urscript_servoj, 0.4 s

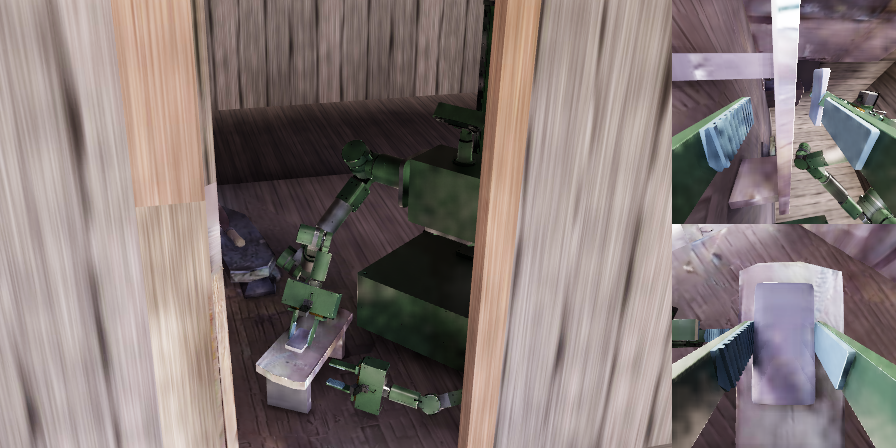R joints 139 -81 -119 -103 22 113 16, 593 -187 206, 49 6 -87, 30 -95 11, 52. L joints -104 -87 148 -66 23 -32 -124, 574 -82 123, 33 -94 12, -5 11 99, 62. Torso joints 28. Base. Camera 2022 1120 1512, -69 -57 -44, -64 77 0
servoj([2.4262, -1.4116, -2.0743, -1.8029, 0.3776, 1.9794, 0.2849]) # right
rq_move(101) # right
servoj([-1.8127, -1.5159, 2.5772, -1.1474, 0.4004, -0.5505, -2.1698]) # left
rq_move(71) # left
set_torso([0.028])
set_base([0.000, 0.000, 0.0000])

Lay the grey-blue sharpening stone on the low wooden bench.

servoj([2.4082, -1.4544, -2.1411, -1.7092, 0.3218, 1.8892, 0.3018]) # right
rq_move(221) # right
set_base([0.000, 0.000, 0.0023])
